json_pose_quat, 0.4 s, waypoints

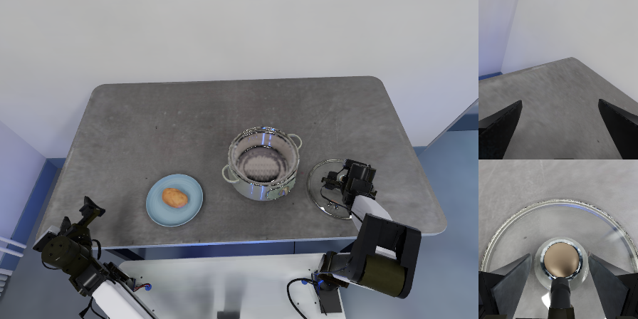R 302 -418 52, 61 -23 -76, -37 -93 -1, 65. L 198 423 153, 88 42 -22, 48 -75 46, 88. Camera -91 -46 867, 52 -1 -85, -4 -100 -1
{"right": {"position": [0.302, -0.418, 0.052], "rotation": [0.060, 0.920, -0.180, 0.342], "gripper": 0.065}, "left": {"position": [0.198, 0.423, 0.153], "rotation": [0.013, 0.699, 0.352, 0.623], "gripper": 0.088}}

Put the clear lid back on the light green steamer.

{"right": {"position": [0.302, -0.419, 0.052], "rotation": [0.061, 0.919, -0.184, 0.344], "gripper": 0.000}, "left": {"position": [0.198, 0.422, 0.153], "rotation": [0.008, 0.698, 0.356, 0.621]}}
